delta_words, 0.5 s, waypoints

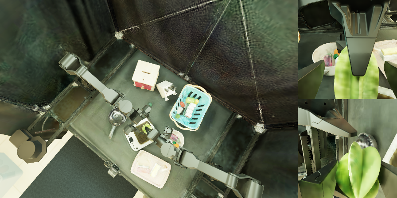R -4 800 46, -68 38 63, 31 92 -23, 38. L -8 792 54, 70 35 -62, -67 4 -74, 66. Camera 971, 0 96 26, 100 0 0

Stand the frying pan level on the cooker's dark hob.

R right 70 up 25 away 5 tipnear 3 tipright 19 close 10 L left 60 up 3 away 28 tipaway 15 cw 7 tipleft 5 open 1
